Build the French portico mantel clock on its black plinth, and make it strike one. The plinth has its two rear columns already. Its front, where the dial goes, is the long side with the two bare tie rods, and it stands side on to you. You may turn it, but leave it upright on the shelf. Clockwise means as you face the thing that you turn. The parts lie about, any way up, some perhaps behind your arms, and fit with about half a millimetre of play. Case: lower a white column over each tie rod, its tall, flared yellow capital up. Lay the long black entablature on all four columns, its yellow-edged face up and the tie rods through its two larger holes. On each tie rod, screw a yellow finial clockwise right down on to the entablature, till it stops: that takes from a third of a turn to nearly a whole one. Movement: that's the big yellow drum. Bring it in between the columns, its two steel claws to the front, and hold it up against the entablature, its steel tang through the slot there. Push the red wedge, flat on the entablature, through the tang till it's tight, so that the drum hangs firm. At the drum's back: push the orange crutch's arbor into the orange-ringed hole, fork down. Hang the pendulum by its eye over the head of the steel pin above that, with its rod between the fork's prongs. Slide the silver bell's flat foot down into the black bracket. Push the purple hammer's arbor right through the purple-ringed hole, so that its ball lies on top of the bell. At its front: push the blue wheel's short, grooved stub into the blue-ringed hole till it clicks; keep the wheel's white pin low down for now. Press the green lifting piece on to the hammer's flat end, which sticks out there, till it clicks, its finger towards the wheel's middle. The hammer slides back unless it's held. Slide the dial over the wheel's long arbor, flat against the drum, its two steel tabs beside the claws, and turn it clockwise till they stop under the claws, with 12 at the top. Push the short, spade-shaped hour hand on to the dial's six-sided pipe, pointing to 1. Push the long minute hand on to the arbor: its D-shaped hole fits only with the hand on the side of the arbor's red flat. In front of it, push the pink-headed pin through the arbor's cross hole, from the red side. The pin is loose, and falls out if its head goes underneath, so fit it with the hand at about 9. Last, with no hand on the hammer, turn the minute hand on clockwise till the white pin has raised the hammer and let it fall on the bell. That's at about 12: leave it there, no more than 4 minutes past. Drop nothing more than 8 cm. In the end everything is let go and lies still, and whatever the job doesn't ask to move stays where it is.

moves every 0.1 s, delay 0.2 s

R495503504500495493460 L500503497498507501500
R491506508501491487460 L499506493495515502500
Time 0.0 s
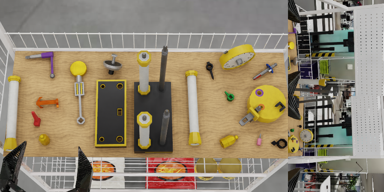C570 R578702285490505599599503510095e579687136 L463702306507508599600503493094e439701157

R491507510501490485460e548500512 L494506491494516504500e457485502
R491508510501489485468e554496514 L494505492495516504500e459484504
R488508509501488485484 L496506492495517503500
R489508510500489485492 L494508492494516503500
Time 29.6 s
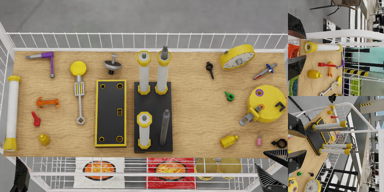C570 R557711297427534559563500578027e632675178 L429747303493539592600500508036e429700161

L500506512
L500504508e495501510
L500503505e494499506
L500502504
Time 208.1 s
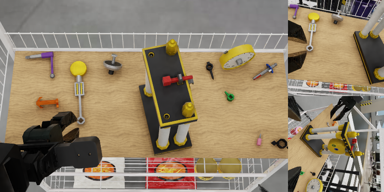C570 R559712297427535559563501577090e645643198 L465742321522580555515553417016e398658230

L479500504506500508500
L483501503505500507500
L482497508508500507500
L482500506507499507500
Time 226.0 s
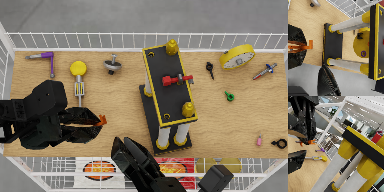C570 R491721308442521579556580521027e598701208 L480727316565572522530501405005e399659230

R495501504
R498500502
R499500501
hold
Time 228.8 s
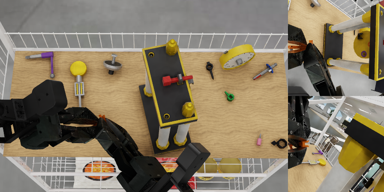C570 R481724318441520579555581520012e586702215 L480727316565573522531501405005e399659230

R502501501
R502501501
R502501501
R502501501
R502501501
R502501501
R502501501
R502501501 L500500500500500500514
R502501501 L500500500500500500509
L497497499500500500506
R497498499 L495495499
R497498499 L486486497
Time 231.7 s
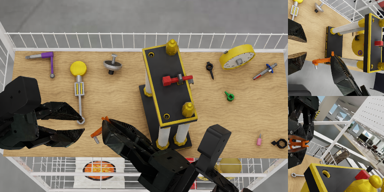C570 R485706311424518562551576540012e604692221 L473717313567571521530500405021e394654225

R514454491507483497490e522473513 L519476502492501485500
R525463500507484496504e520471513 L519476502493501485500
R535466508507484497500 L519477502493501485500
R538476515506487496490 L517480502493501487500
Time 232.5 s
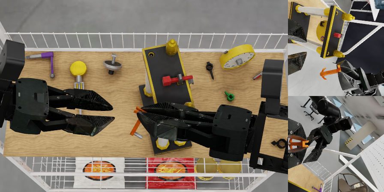C570 R503679308404518522529565571012e620668233 L489699313591540505518470406021e400658232

R530485513503490497490 L513484501495500490500
R530485513504490497504 L512485501495501490500
R530484512504489497500 L513484501494501490500
R529485512503490497490 L513484501495501490500
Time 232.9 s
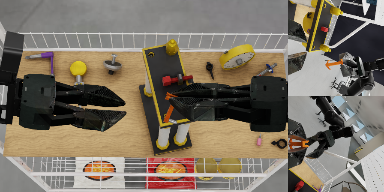C570 R515673312402521507519559578012e621659238 L495691313597526501512461409021e403660234

R516491509502496499490 L516481501494501488500
R504498505500500500504 L519478501492501486500
L511487500495501492500
R500501500500500499490 L509490501496501493500e510511502
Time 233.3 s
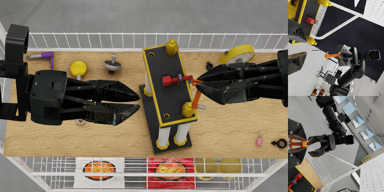C570 R524668316403523498511556582012e619652243 L502683313600509498502452412021e407663237

L511485501495501490500e512513503
R499500500500500500504e498504500 L513487500495501490500
Re498505500 L506493501497500495500
R499500499500500500490 L507496501
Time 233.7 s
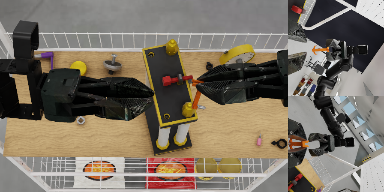C570 R524669316403523498511556582012e619652243 L507678313600495495493447416021e412667239

L508496501499499499500
R500501500500500500504 L509495499499500498500
L508496498
R500500501500500500490 L508497499499500499500
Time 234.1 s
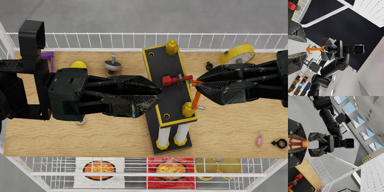C570 R524668316403523497511556582012e618653243 L510676314600491496492445417021e414668239

L507497499
R500500501500500500504 L507497499500501498500
L506497499
R500500500501500500490 L503499501
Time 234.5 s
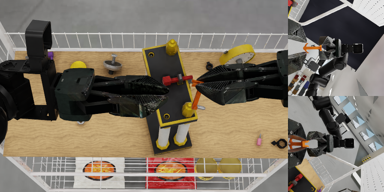C570 R524669316403523497511556582012e618653243 L513674313599490496491445417021e415669240

hold
R500501500500500499504
hold
R500500501500500500490
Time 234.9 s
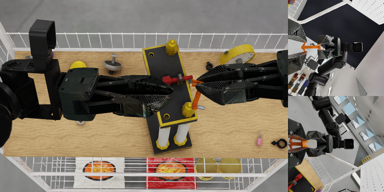C570 R524669316403523497511556582012e618653243 L514674313599488495489445417021e416669241

hold
R499501500500500500504
hold
R499501500500500500490
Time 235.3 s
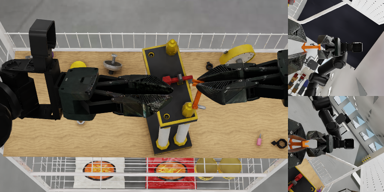C570 R524668316403523497511556582012e618653243 L514674313599489495489445417021e416669241

L508500499499499501500
R500501500500500500504 L515500498
L514498495499501500500
R500500500500500499490 L512499497
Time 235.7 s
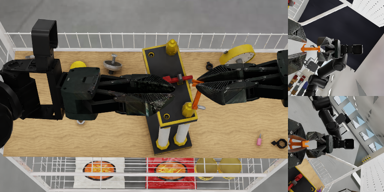C570 R524669316403523497511556582012e618653243 L516674314599490497491444417021e416669241

L511499498
R500500500500500500504 L510498497
L506498498
R500500500500500500490 L506499498
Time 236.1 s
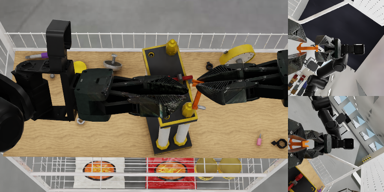C570 R524669316403523497511556582012e618653243 L521674313599490496491444418021e418670242

L507499498
R500500500500500500504 L507499498
L505498498
R500500500500500500490 L505498498
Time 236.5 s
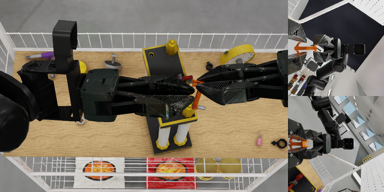C570 R524669316403523497511556582012e618653243 L523674313599490496491443418021e419670242

L504499498
R500500500500500500504 L503499498
L502499499500501499485
R500500500500500500490 L501499499500501499485
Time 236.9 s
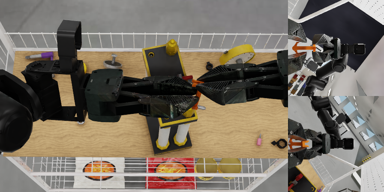C570 R524669316403523497511556582012e618653243 L525673313599490496491443418021e420671243

L500500499500500500489
R500500500500500500504
hold
R500500500500500500490
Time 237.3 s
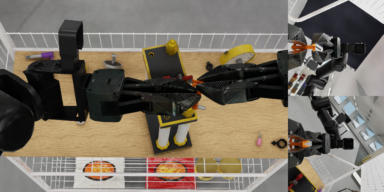C570 R524669316403523497511556582012e618653243 L525673313599489495490444418007e420671243

hold
R500500500500500500504
hold
R500500500500500500490
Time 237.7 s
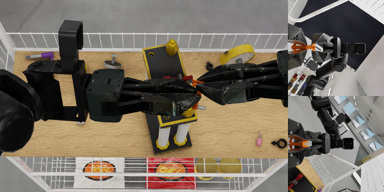C570 R524669316403523497511556582012e618653243 L525673313599490496491444418007e420671243

R500500500500500500514
R500500500500500500509
R500500500500500500507
hold
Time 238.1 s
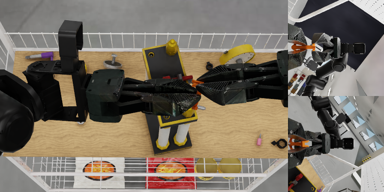C570 R524669316403523497511556582016e618653243 L525673313599490496490444418007e420671243

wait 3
R503499500
R507498500
R515497501
R518496502
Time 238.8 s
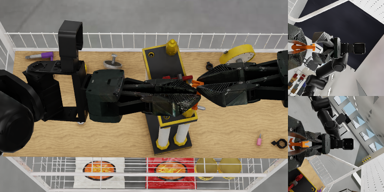C570 R525668316403523497511556582020e618653243 L525673313599489496490444418007e420671243

R517497502
R513498501
R510499501
R508499500
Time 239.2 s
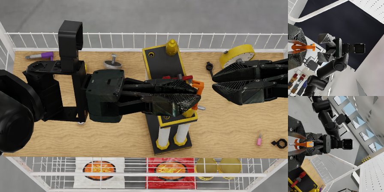C570 R531667316403523497511556582020e620651242 L525673313599489496490444418007e420671243

R508499500
R508499501
R508499501
R508499500
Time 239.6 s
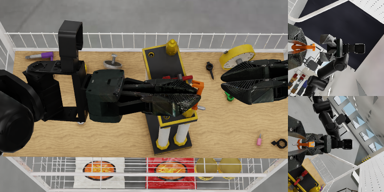C570 R534666316403523497511556582020e621651241 L525673313599489496490444418007e420671243

R506500500
R503501501
hold
hold
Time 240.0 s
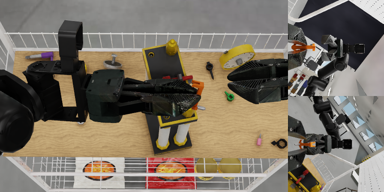C570 R536666316403523497511556582020e622650241 L525673313599489496490444418007e420671243

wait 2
R506512495504504497500 L493504502493499500500
R513525489508508495500 L486507503487498500500
R512524486507507496500 L486509505489497500500
R510524485507506496500 L486509505488498500500
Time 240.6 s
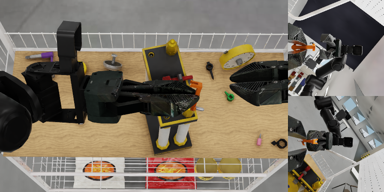C570 R538669316403526503517552584020e625651237 L524674313599488497490438422007e419671242

R512527485509507495500 L485510504485498500500
R511525486506506496500 L486509505489497501500
R510524485506506496500 L486510504489498500500
R513527485508508495500 L484510504486498500500
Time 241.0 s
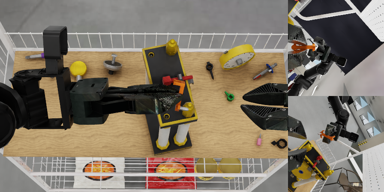C570 R544679311406531517529540587020e635652223 L518677314599488502492425435007e417671241

R511525485506507496500 L486510505488498501500
R510526485506506496500 L486509505488498500500
R513529484507508494500 L485509505486497500500
R510527484505507495500 L486509505489497501500
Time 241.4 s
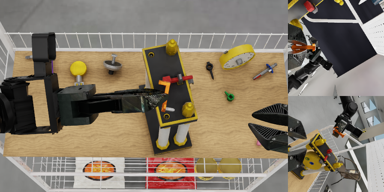C570 R550688307411533532541527587020e641649211 L512680315599487506492414449007e415670239

R509527484506506496500 L488510504488498500500
R513530485508508495500 L489510504486498500500
R511528484505506496500 L491510504488498501500
R510526484505506496500 L494509503488498500500
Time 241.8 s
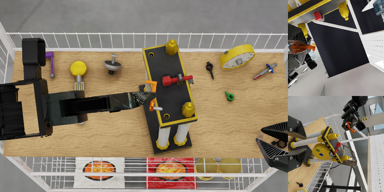C570 R555698303418534546553513584020e644644202 L507683316599488511493406466007e414670239

R514528485507509495500 L495510504486498500500
R511527484505507496500 L496511503488498500500
R504515490 L497511503487498500500e506507500
R501504497 L496513503483498500500
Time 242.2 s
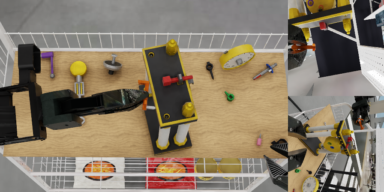C570 R561709298426534559562500578020e645641198 L504686317598490516493402484007e415671239

L495513505481497499500
L495514505481497500500
L496516503481498501500
L496516502482498501500
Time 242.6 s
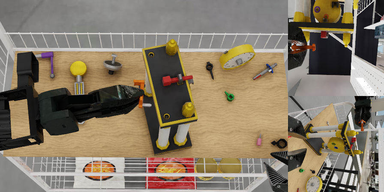C570 R561711297427534560563499577020e645641198 L502689319597493522491401508007e416673238

L496517502482498500500
L495518502481498500500
L495518503481498501500
L495517502481498501500
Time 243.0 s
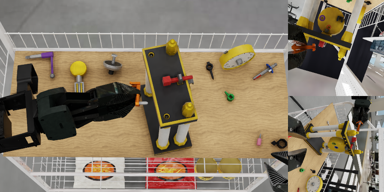C570 R562711297427534560563499577020e645641198 L500694321596498526488407534007e417675237

L497515500481498501500e537560465
L493510503479496497500e554565462
L484509506477494496500e544547467
L481511506476493496500e531531474
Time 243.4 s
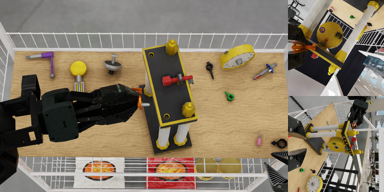C570 R562711297428534560563499577020e645641198 L502700322596507526491417556007e422685231

L490509505481495497500
L499507504483497499500
L506509502482498500500
L510509502482498500500
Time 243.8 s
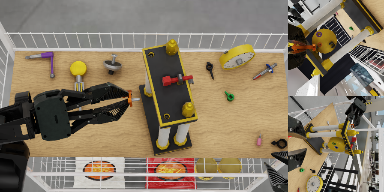C570 R562711297428534560563499577020e645641198 L497705324594513530483440578007e434697223

L512509502482498499500e520507497
L513510501482498499500e523507499
L512509502482497499500
L510509503483497500500
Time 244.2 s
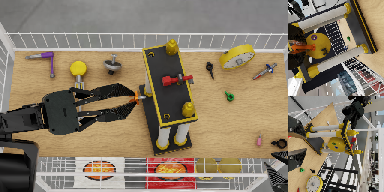C570 R562711297427534560563499577020e645641198 L500710326593520529480464591007e439699222

L514508502483498499500
L514507502483499499500
L509504501490499500500
L509501502496500500500
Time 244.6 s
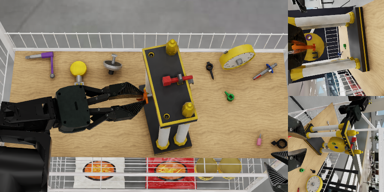C570 R562711297427534560563499577020e645641198 L504714327593526527475490596007e443699223

L510502501
L511502501498500500500
L508503501
L509501501
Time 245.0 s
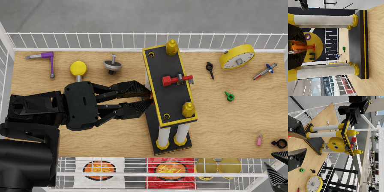C570 R562711297427534560563499577020e645641198 L508715328593528526474496597007e445698225

L508501502498500500500
L509502501
L506501501
L503501500
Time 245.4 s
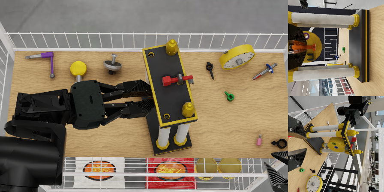C570 R562711297427534560563499577020e645641198 L511716329592528526474498597007e447698226

hold
hold
L501501499
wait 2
L502500499
L503500499
L505500500
L507500501
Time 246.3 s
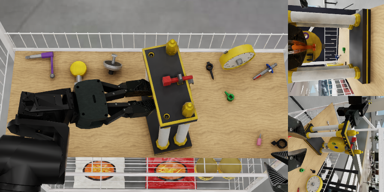C570 R562711297427534560563499577020e645641198 L512716329593528525474499597007e447698227

L507500501
L506500501
L507501501
L507501501
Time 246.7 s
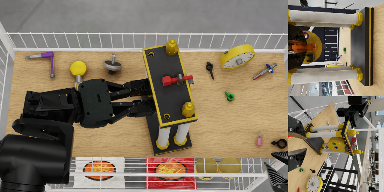C570 R562711297427534560563499577020e645641198 L514715329593528525474499597007e449698227

L506502501
L507502501
L507502501
L503502500
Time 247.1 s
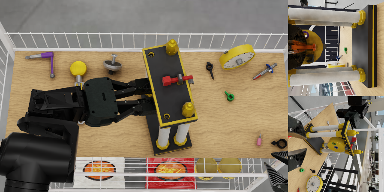C570 R562711297427534560563499577020e645641198 L516715330593528525474499597007e450697228

L500500500
hold
L499500500
L499499499
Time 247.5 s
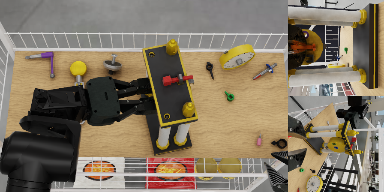C570 R562711297427534560563499577020e645641198 L517715330593528525474499597007e450697228

L498499499
hold
hold
hold
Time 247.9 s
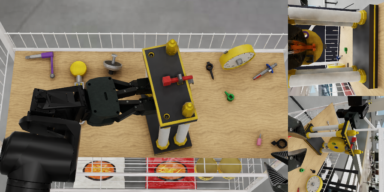C570 R562711297427534560563499577020e645641198 L517715330592528525474499597007e450697228

L500499499
hold
L500499500501500500509
L501499500501500500509
L500500500500500500507
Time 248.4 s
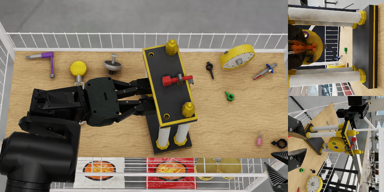C570 R562711297427534560563499577020e645641198 L517715330592528525474499597008e450697228

hold
hold
hold
hold
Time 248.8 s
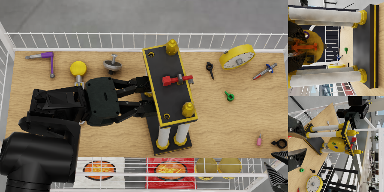C570 R562711297427534560563499577020e645641198 L517715330593528525474498597015e450697228

L497500499
L494499499
L489496498
L487495497
L487496497
L490497497
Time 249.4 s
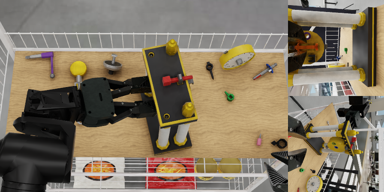C570 R562711297427534560563499577020e645641198 L514714329593528525474499597015e448698227

L493497498
L494497498
L493498498
L492498499
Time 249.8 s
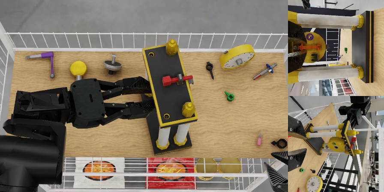C570 R562711297427534560563499577020e645641198 L510713328592528525474499597015e446698226

L493498499
L495498499
L498499499
hold
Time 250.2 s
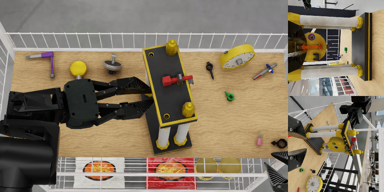C570 R562711297427534560563499577020e645641198 L507712328592528525474499597015e445698225

hold
hold
L495503501504504505527
L490507502508508511527
L487508505509510514520
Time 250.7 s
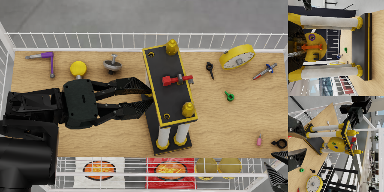C570 R562711297427534560563499577020e645641198 L507712327592529524475497597018e444698226

L489508505509510513508
L489509505510509513500
L489510504509509513500
L488509504509510514500
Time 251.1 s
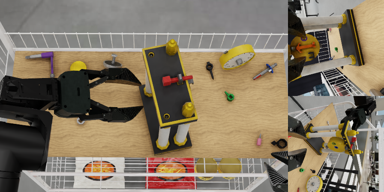C570 R562711297427534560563499577020e645641198 L502715329588544517491481598041e439692232

L488508505509510514500
L488508505509510513500
L488509504509510513500
L487509504509509514500e489483512
